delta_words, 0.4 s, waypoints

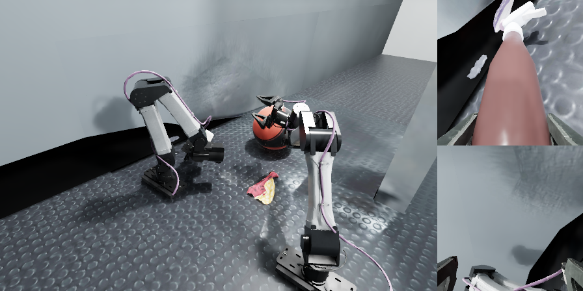R 158 408 939, -82 -23 52, -13 97 22, 82. L -109 609 942, -17 41 90, 81 58 -11, 51. Camera 691, 0 54 84, 100 0 0

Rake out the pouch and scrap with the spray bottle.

R open 1 L down 4 away 20 tipaway 2 ccw 5 tipright 2 close 40
